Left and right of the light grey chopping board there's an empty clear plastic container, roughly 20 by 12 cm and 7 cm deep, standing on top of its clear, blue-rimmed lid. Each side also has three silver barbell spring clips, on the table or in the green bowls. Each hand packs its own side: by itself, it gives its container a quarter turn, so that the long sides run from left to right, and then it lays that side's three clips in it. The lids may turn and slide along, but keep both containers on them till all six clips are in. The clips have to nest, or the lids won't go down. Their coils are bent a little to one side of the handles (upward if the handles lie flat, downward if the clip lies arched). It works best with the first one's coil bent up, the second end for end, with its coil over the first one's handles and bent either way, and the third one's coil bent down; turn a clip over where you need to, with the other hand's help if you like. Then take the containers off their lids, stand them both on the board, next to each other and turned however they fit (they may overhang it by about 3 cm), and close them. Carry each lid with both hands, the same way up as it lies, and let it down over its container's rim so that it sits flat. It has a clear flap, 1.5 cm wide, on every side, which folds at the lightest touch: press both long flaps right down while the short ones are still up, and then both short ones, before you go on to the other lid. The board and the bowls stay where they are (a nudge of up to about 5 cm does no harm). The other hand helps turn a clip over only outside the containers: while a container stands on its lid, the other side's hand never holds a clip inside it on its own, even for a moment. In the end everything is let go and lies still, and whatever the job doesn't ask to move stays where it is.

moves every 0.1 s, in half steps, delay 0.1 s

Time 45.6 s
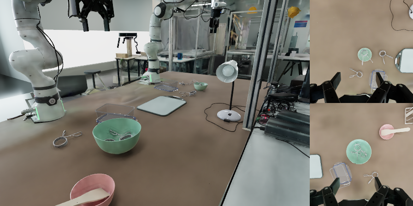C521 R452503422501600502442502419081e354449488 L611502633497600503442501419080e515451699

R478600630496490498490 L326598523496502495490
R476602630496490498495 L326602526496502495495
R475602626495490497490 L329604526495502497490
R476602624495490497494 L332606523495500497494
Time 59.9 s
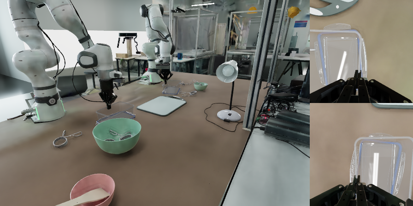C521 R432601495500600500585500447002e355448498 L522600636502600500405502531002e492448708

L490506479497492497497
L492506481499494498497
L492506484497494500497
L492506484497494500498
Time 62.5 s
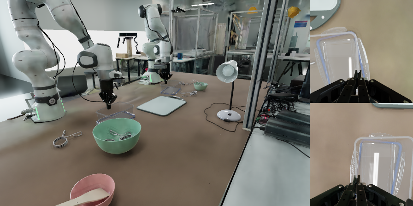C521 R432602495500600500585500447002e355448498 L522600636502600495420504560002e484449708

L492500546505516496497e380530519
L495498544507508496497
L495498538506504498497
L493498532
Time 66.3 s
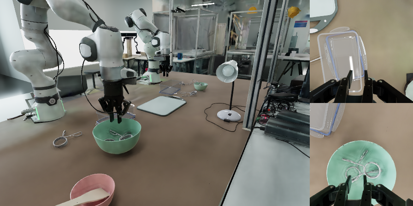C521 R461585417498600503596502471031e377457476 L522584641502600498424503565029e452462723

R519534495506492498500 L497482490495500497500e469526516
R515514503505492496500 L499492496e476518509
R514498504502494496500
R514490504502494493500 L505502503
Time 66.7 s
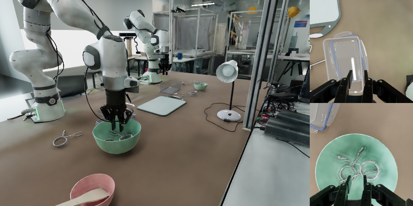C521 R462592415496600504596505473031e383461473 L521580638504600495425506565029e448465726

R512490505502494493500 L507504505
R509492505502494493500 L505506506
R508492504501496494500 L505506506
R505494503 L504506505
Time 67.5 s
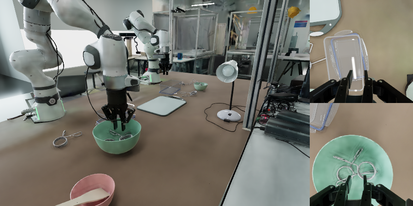C521 R464591415499600505597502475031e383461473 L522581639504600495424506565029e447466725

R495500504 L497502497
R494502505 L497502497
R494502502 L497502497
R494500502 L497502497
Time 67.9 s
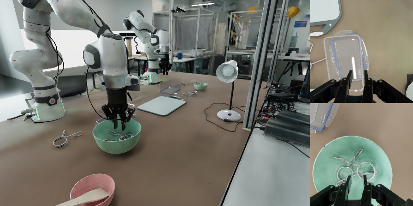C521 R464591415499600505597502475031e383461473 L522581639504600495424506565029e447466725

L497502497
L497502497
L497502497
L497502497
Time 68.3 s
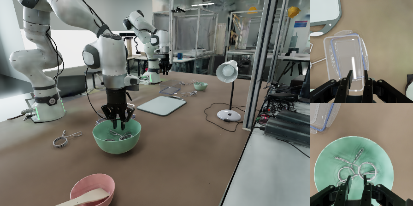C521 R464591416499600505597502475031e383461473 L522581639504600496424506565029e447466725

L498500494e507494499
L497494484498498501500e519486497
L496488470497494503500e536472493
L496478451497490505500e561458488
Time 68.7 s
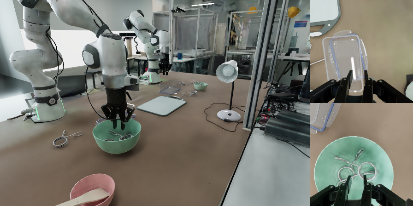C521 R464590416499600505597502475031e382460473 L521581639503600496424505565029e448465725

L499474436497482505500e588442481
L504472424498478507500e617428472
L512476412499472508500e641424460
L526482403498468510500e658424443
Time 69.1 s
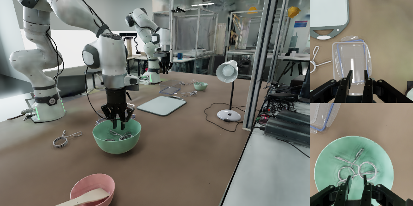C521 R464590416499600505597502475031e382460473 L522576630502600493418505557029e459458721

L543494399498462510500e670432426
L560508397499458508500e676446411
L577526399502454506500e677462397
L593544402504452502500e672480385
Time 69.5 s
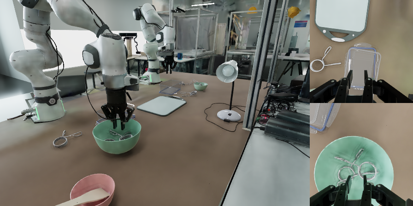C521 R464590416499600505597502475031e382460473 L529575619500600492410503543029e478450714

L603562408504452499500e663498377
L612578419506452495500e650514374
L617588431508456491500e632528374
L616594442508458488500e613538379
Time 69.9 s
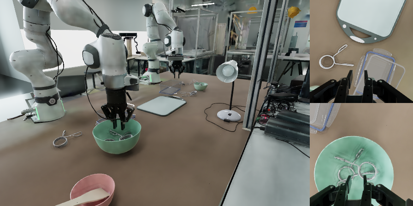C521 R464590416499600505597502475031e382460473 L548585608502600495401503516029e502450697

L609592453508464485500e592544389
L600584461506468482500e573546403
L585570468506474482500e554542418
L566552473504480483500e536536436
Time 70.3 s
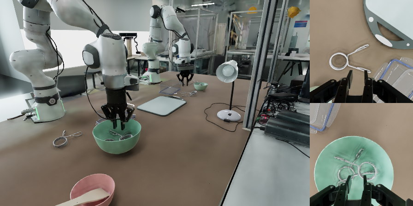C521 R464590416499600505597502475031e382460473 L564600605508600501400508499029e515455683

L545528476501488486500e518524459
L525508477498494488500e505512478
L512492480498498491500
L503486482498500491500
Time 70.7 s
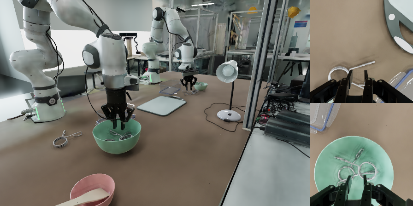C521 R464590416499600505597502475031e382460473 L569606604510599503401510494029e520459676

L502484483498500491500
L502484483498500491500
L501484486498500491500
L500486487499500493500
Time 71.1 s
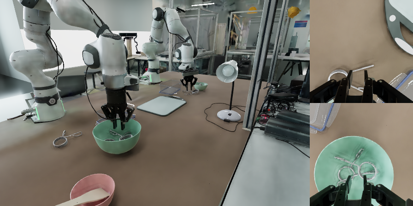C521 R464590416499600505597502475031e382460473 L569605603512599503401512494029e520459676

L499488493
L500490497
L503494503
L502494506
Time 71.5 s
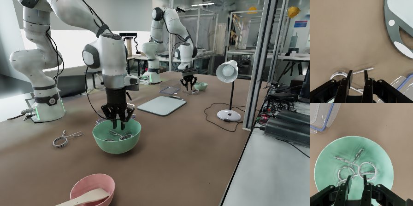C521 R464590416499600505597502475031e382460473 L569604601514599503401514494029e519459675

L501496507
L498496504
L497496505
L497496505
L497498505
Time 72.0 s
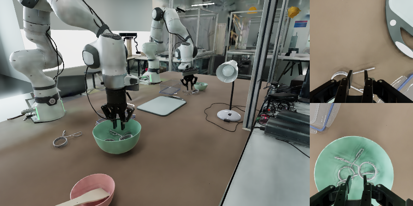C521 R464590416499600505597502475031e382460473 L570604601514599503401514494029e519459676

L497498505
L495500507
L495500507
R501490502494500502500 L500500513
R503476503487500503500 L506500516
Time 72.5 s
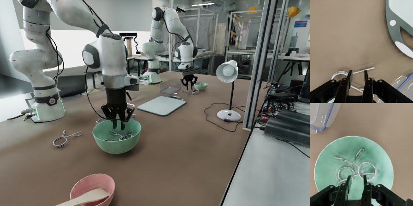C521 R464590416499600505597502475031e383460474 L569604602514599503401514494029e519459676

R504474507475500505500 L517498530498502501500
R502472512467500507500 L530496542
R497482518461502506500 L540496550497506500500
R492492522457502507500 L542496553494508499500
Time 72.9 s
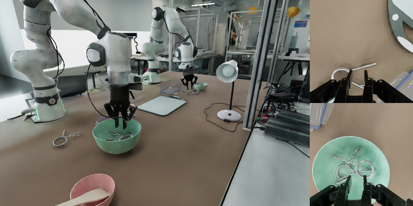C521 R466589416496599491596502473031e383460476 L572603607514599504401514494029e519458678

R488520520463500505500 L536502543494508499500
R486546514473500505500 L530508532494508499500
R484552503486498502500 L518514516496506498500
R485554489491498502500 L514518504496506498500
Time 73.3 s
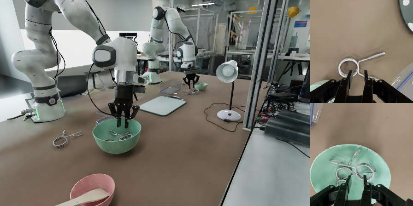C521 R466593420493597476596500472031e385460480 L576604613514599503401514495029e520457681

R489536481494498499500 L507516496497504500500
R493518482 L508514494
R494514487 L511520491
R494514487 L514530491
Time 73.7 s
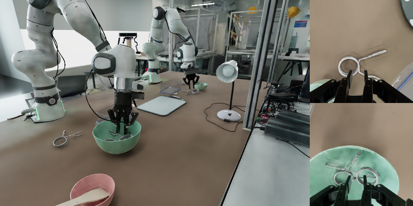C521 R465599419493597475596499472031e387462479 L576604614514599503401514496029e520457681

R494522487 L514540491
R492530484 L516550492
R492534484 L518556490
R492534484 L517558489
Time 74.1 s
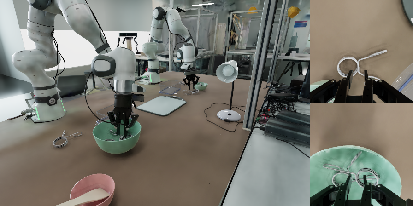C521 R465602418494596475596499472031e389463479 L576607615514599502401514496029e521458680

R493524485 L515548487
R494512487 L517536486
R497502487 L517526483
R498498488 L519520482
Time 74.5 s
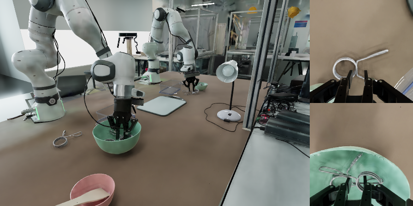C521 R464605417494597475596499472031e391464478 L576611615513599502401513496029e523460678

R498496488 L519520482
R498496488 L519520482
R498496491 L516518484
R498498494 L513516487
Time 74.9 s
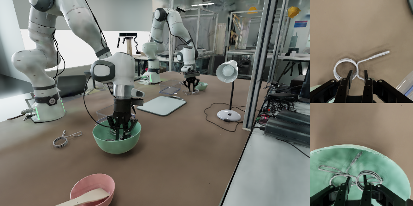C521 R464605416494596474596499472031e391464478 L577611614514599501401514496029e523460677

R502498499 L508512491
L505504496
R503498503
R503498503 L498494501
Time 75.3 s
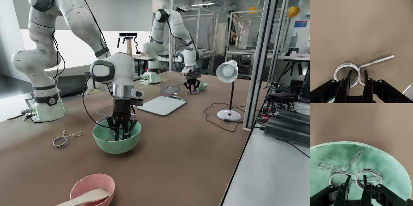C521 R464605416494596473596499473031e391465477 L579614613514599501401514496029e525462674

L497494503
L497494503
L497494503
L497494503
L497494503
L497494503
L497494503
R498498501500500503484 L497494503500502500485
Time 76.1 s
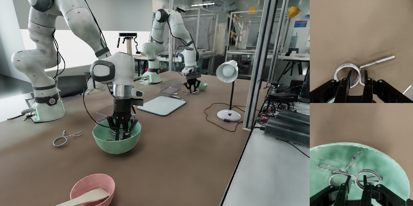C521 R464605416494596473596498473031e391465477 L579614613514599501401514496029e525462674

R498498501500500503484 L497494503500502500485
R498498501500500503471 L495492504500502500471
R497498500501500502485 L497494505500500500484
R497498500501500502486 L495496507500500500486
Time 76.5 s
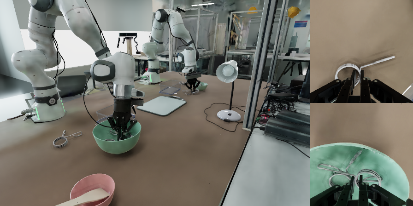C521 R464605416493596473596499473009e391465477 L579613612514599501401514497009e525462675

R498498501500500500492 L494498508500500500491
R498476501500500500492 L495488507500500500491
R500456500500500500492 L497478505500500500491
R498414501 L498452504
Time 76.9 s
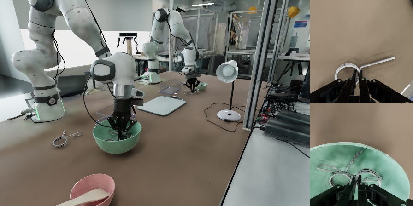C521 R464604416493596473596499472009e389463478 L578612613514599501401514497009e524461676

R500378503 L498426501
R496368511502504499492 L498404501
R493372519503506497492 L496390501
R480408548505528493492 L488394502
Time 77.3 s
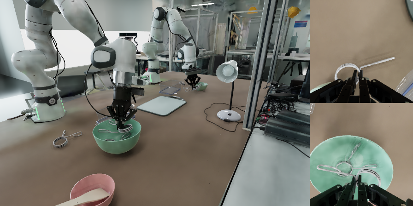C521 R464586415492596472595499469009e382459480 L580601613516599501401516498008e519457682

R472442576508550491492 L485402504498496504491
R464480603510570487492 L467422514498486507491
R459502623511580488492 L453440521498474507491
R457512630511586488492 L433460532498462507491
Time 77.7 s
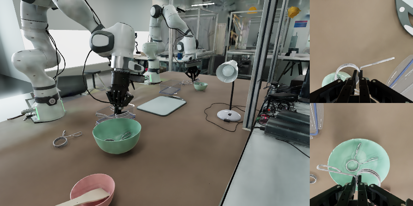C521 R461578424488596475582495443009e374454484 L578588615516599502401516494008e513452690

R456512631509588489492 L417474538498452507491
R456512628508588488492 L407484541498446507491
R455512627507588489492 L401488544498442507491
R453516625506588492492 L401490544497442505491
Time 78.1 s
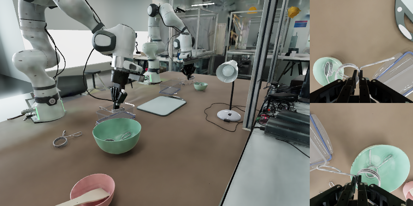C521 R456580439483597481553493416009e371453487 L568586621514599505404515475008e507450697

R453518625505590493492 L404492544497442505491
R455522624503590495492 L404494544495442504491
R455526624503590497492 L405494543497440503491
R455528624502588499492 L408496540498442501491
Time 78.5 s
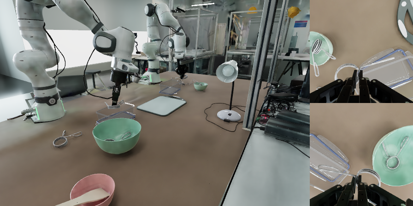C521 R449583457478597489505490401009e367451490 L554587629510599509416514447008e500448704

R455528624500588500492 L411496538498446501491
R458524616501582502492 L423494530498452501491
R462520607501576502492 L434494524498458501491
R470514585501560502492 L450492515497468503491
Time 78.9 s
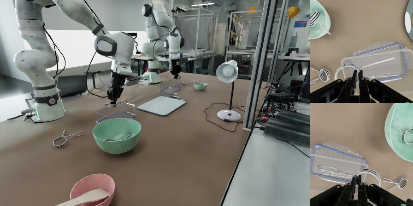C521 R443587472473596496464486408009e367451491 L543588636508599512431515429008e495448709

R477508566503546500492 L461490506496474501491
R483504545504528499492 L473488499496482501491
R489500533506516498492 L481486493496488501491
R492498525507510496492 L484486487497492503491
